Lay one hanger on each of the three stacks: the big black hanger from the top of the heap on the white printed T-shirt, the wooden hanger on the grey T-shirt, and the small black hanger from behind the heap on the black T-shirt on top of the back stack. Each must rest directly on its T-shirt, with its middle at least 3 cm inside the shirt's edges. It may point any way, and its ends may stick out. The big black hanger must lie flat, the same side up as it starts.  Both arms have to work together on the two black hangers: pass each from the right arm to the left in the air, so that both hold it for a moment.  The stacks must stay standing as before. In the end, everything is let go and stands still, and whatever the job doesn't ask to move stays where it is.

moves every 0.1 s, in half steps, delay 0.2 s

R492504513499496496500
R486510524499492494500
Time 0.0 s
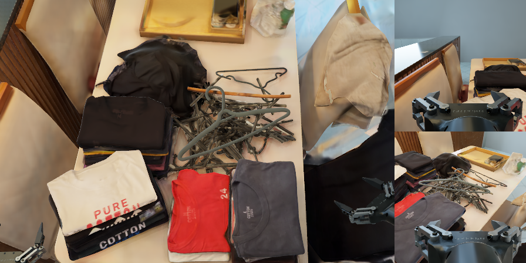C563 R593735327453560565581500559102e624698189 L387731308498524597600501501102e417742154

R468522551498480487491e553452579
R458532574495474481491e566438618
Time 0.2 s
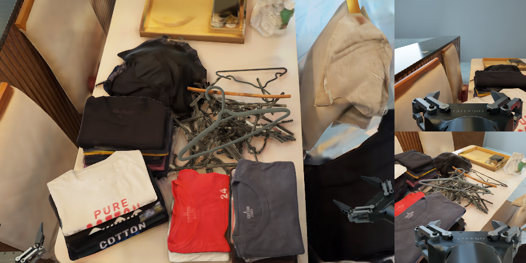C563 R591736329453561563579498561102e627696193 L387731308498524597600501501102e417742154

R443540591492466474486
R441542603495462473490
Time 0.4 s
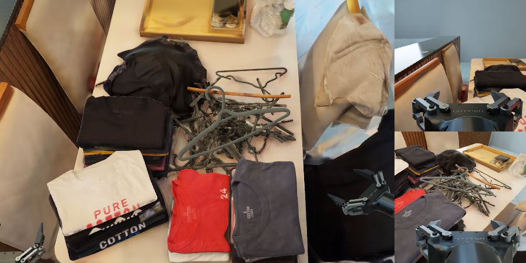C563 R588738334451564560575495566098e631693201 L387731308498524597600501501102e417742154

R435542610495460473487
R435544610493462472491
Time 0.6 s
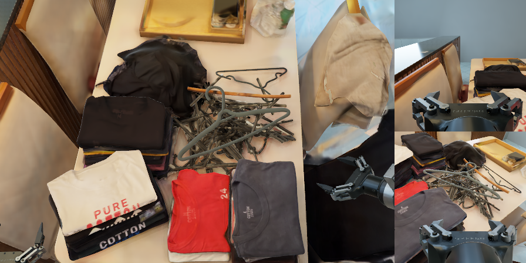C563 R580743347451571550561488578087e638687223 L387731308498524597600501501102e417742154

R435544610493462472487
R439540611495462473490
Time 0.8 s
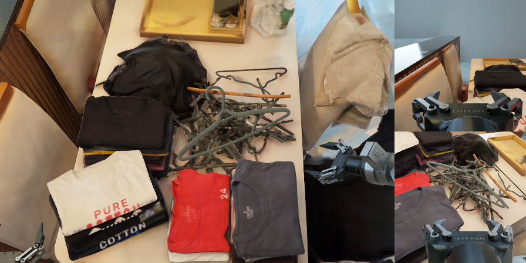C563 R574748358452578541548484586080e640685243 L387731308498524597600501501102e417742154

R439540611494464475487
R439542611494464475491
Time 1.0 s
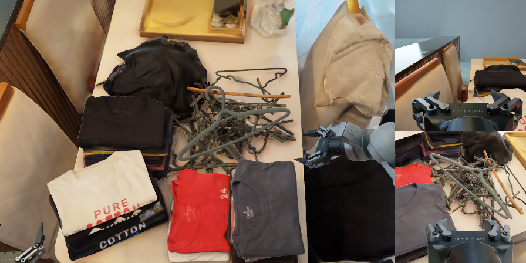C563 R568751366454582534537483591075e638683258 L387731308498524597600501501102e417742154

R442544609495464473487
R444544608495466473491
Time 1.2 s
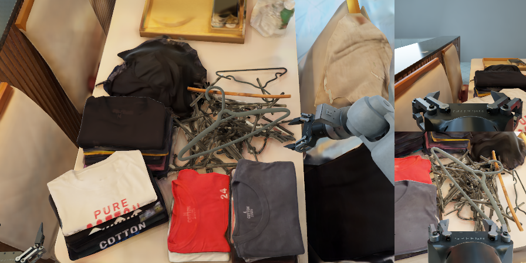C563 R562755377458587527522481596067e631682276 L387731308498524597600501501102e417742154

R449540601494470475488e372478633
R457536594494474477492e363482615
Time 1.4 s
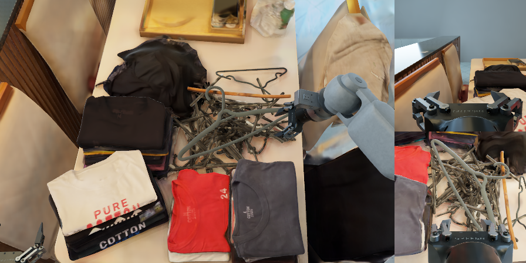C563 R553760390465592518502482598058e617680296 L387731308498524597600501501102e417742154

R472526578497480481492
R478520565499484484495
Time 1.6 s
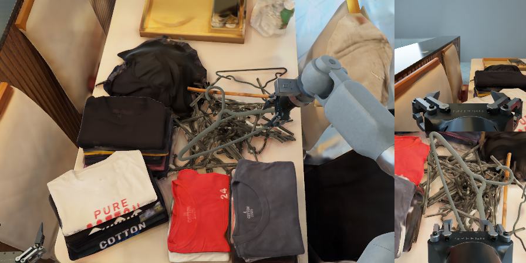C563 R548764399471595512490485598051e604678308 L387731308498524597600501501102e417742154

R493520539498490487500
R493512527499494494500
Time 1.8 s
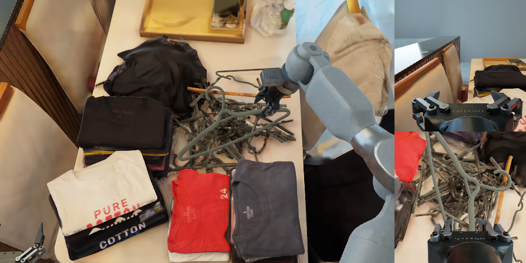C563 R545766406475596510483486597048e593678315 L387731308498524597600501501102e417742154

R504506513
R505504505e489492504
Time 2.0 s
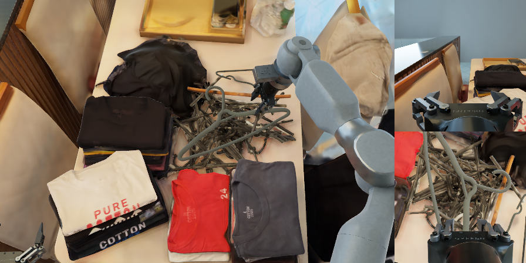C563 R543767408477597509479486597047e588679318 L387731308498524597600501501102e417742154

R504504501e496490501
R506500503
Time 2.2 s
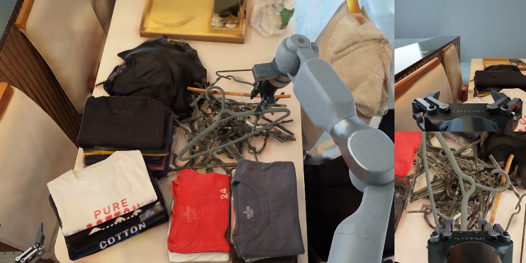C563 R543767409477597508480487597047e586679318 L387731308498524597600501501102e417742154

hold
hold
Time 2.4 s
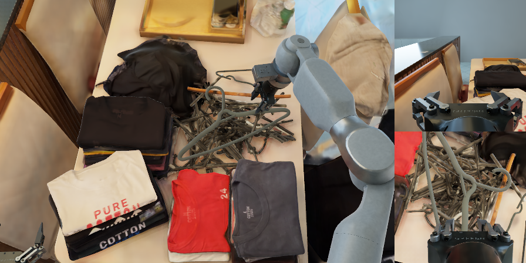C563 R544768409478597508479487597047e586678319 L387731308498524597600501501102e417742154

hold
R498506502
R498514502
R493536503502502498500
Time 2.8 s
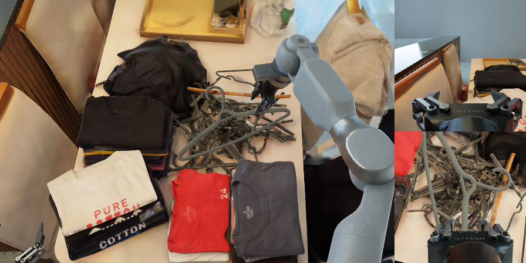C563 R544768409478597509480487597047e586679319 L387731308498524597600501501102e417742154

R489554504503502496500
R486562498
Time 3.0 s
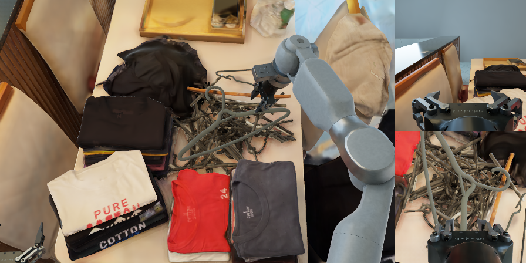C563 R543770411478597511481485597047e585680319 L387731308498524597600501501102e417742154

R486562499501500496500e474516509
R496548501e478510508
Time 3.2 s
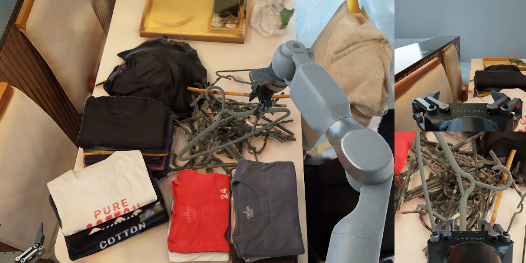C563 R542775411479597511480485597047e584681319 L387731308498524597600501501102e417742154

R500536500
R500522502
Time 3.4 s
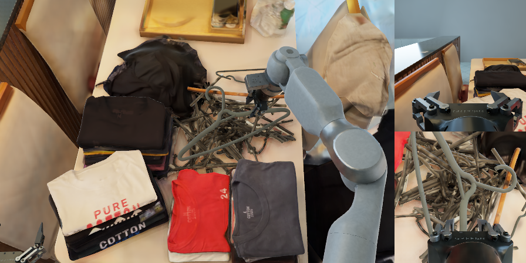C563 R540781411480597511480485597047e581683320 L387731308498524597600501501102e417742154

R498516500
R500508498
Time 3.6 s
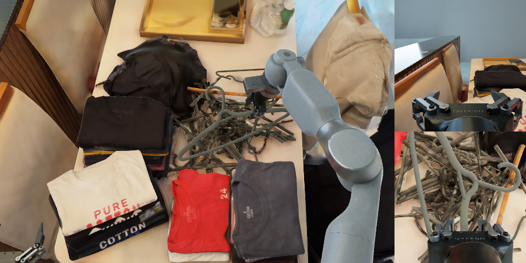C563 R540783411480597511480485597047e580684321 L387731308498524597600501501102e417742154

R500504498
R500504498498500500460
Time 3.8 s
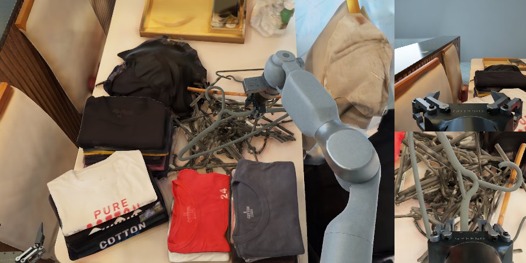C563 R540784411480597511480485597047e580684321 L387731308498524597600501501102e417742154

R500504498498500500460
R500504498500500500464
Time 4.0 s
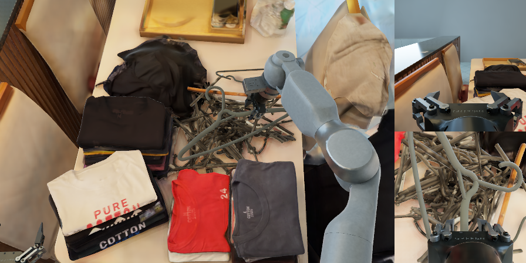C563 R540784411480597511480485597035e579685321 L387731308498524597600501501102e417742154

R501504496500500500483
R501504496500500500483e496492501
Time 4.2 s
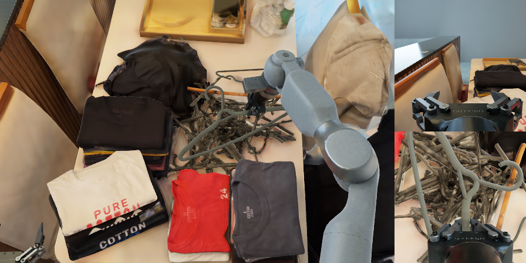C563 R540784411480597511480485597017e579685321 L387731308498524597600501501102e417742154

R500504498498500500483e493492503
R502504498
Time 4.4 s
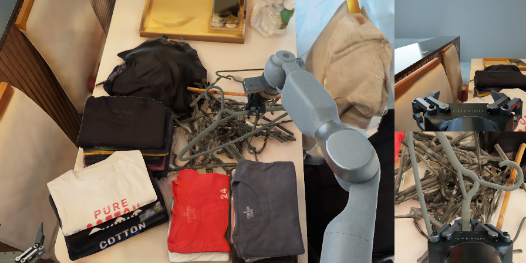C563 R540784411479597512481484597018e579684321 L387731308498524597600501501102e417742154

hold
hold
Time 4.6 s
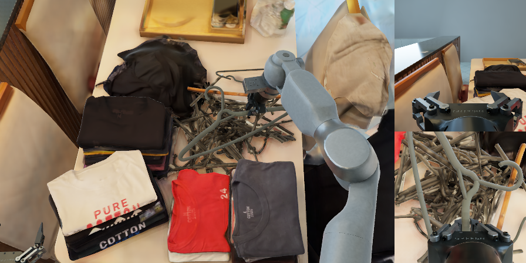C563 R540784411480597511480485597018e579684321 L387731308498524597600501501102e417742154

hold
R496490497 L509500508498504502500
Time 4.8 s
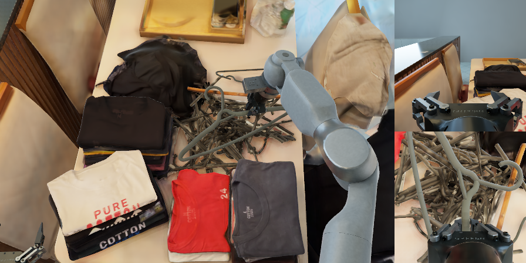C563 R540784411480597511480485597018e579684321 L387731308498524597600501501102e417742154

R495476495 L517498517495508503500
R483444493 L536496535492518509489e408454512
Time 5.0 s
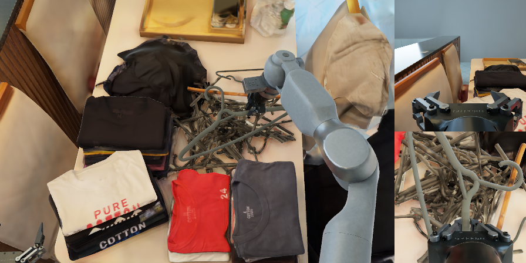C563 R540784411480597511481485597018e579683321 L388731309499525597600502500102e415742155

R474414495 L550496550490526512489e374432524
R453392489504500501490 L562500562483534515481
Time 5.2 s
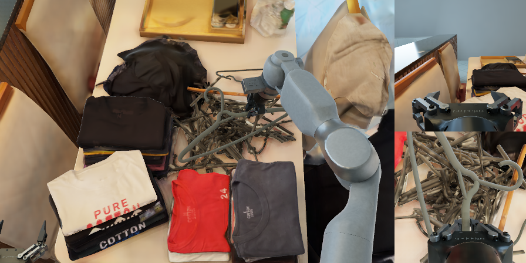C563 R539781409481598510481487597018e580681321 L391730312504527596600504495099e407738156

R438386481506498501490 L570498572481538517486
R411398466506496503490 L566494571483536517482e356386598
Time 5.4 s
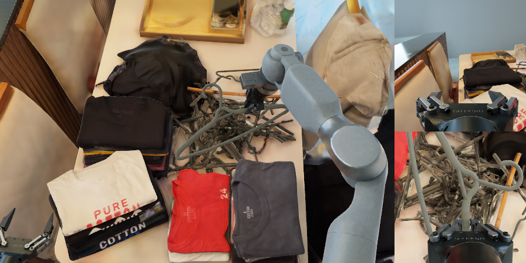C563 R536771408481598511482486597018e582675320 L398731318514533593598509482088e393731162

R396412459506496503490 L561498566485534518488e370354598
R379432450508494503490 L547502555487528516486
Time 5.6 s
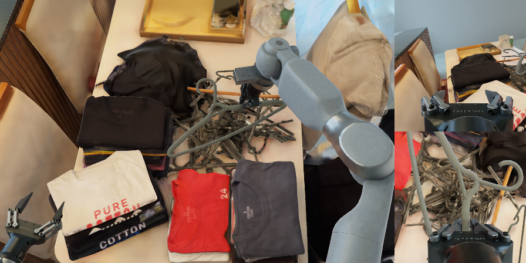C563 R528761405481597512481484597018e583669319 L407729326525540588594513467077e378720172

R371442448509492504490 L535500545488522512491
R368448442508492503490 L528500538490518508490
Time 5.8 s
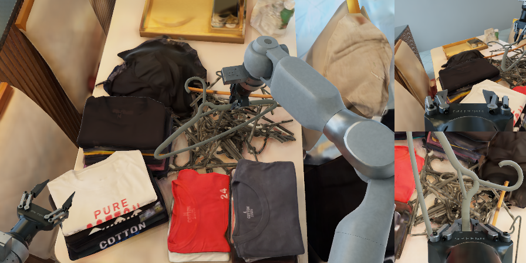C563 R518755401481597515481481596018e582665318 L413729332532546583588517456069e368705182

R370448444508494503490 L522500535492514509494
R370448446509492504490 L519504530492514509492
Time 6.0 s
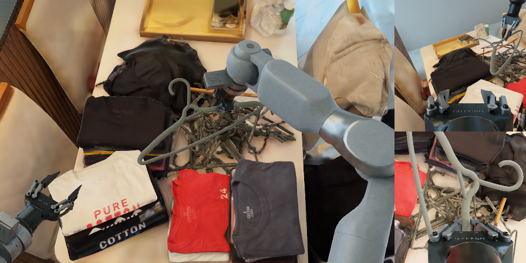C563 R505751395480596517479479595018e580662318 L417728336537550578584517449063e362691190

R370448444508492503490e443452502 L521502530492514511494
R383452448506494503490e439450499 L521506530490514508492
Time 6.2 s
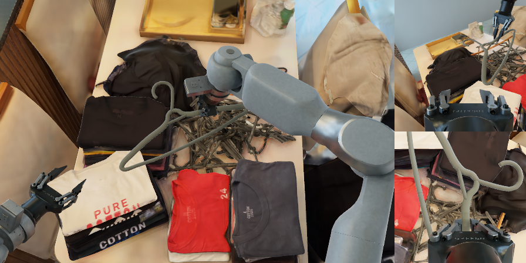C563 R492746390479596520477476594018e576659319 L420728339540552575581519444058e361675197

R404456460508496499490 L523500531492514509494e512430569
R436472474506498499490 L517500528495512507493e510456557
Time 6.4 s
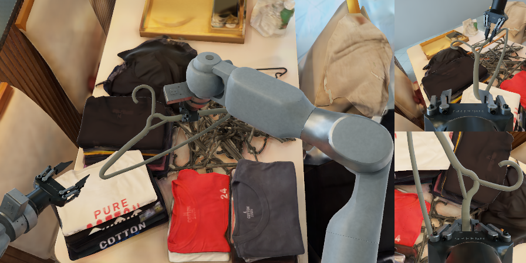C563 R479742384477595521476474593018e570656319 L423728342543556571577519439054e361664205

R453478481 L518498524495512505495
R479484494e481468491 L511500518497508504500
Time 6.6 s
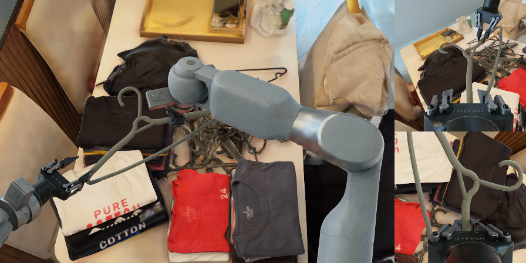C563 R474740381477595522475472593018e567654319 L425728344544558568574519436051e362659210

R490486500e486464487 L506498513500504502500
R503488509 L501502504
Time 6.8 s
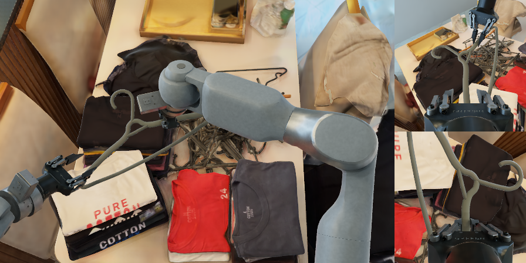C563 R469739378476595522474472593018e564651319 L427728346546560566571520432047e364654215

R501492506
R499492504
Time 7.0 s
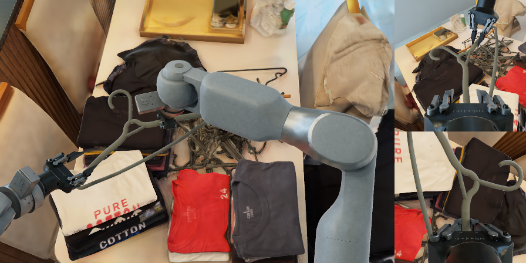C563 R470739379477595522474472593018e563649318 L427728347546561565570520432047e364654216

R497492504
R497494504
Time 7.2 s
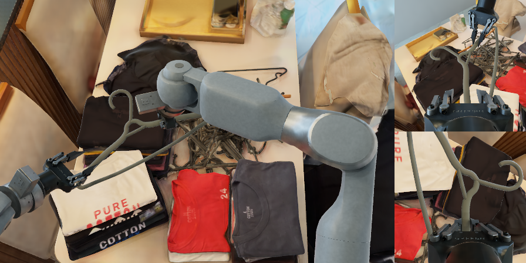C563 R470738379477595523474472592018e563649318 L427728347546561565570520432047e364654216

hold
hold
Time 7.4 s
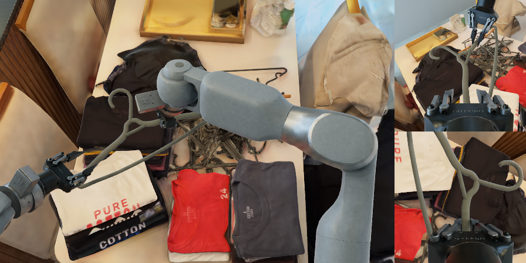C563 R470738379477595523475471592018e562649318 L427728347546561565570520432047e364654216

hold
hold
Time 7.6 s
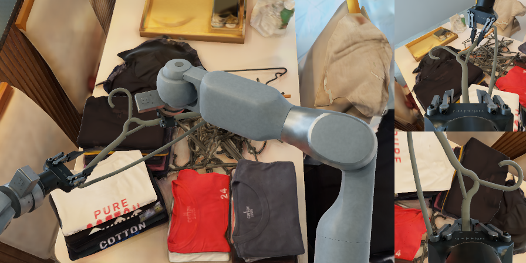C563 R470738380477595523475471592018e562649318 L427728347546561565570520432047e364653217

L505504505
L508510512
L516524523498500502500
L522534535
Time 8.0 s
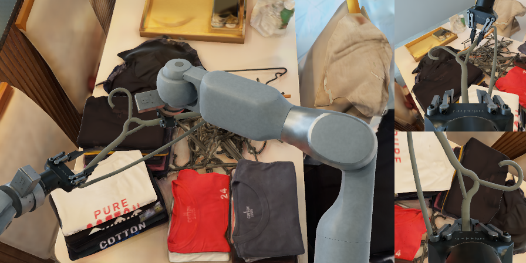C563 R469738380477595523475471592018e562649318 L428729348546561565570520431047e365652219

L525538539
L525542539
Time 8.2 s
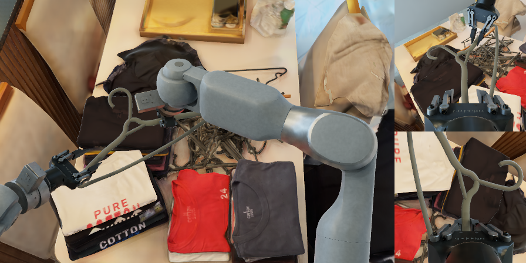C563 R469738380477595523475471592018e562649318 L431732351546561564570519431047e366651224

L519532530
L512522523
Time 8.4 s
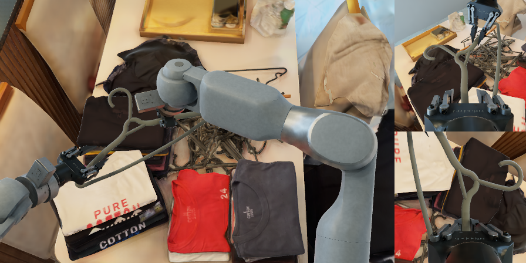C563 R469738380477595523475471592018e562649318 L434737356546561564570519431047e368650231

L503512515
L503508509
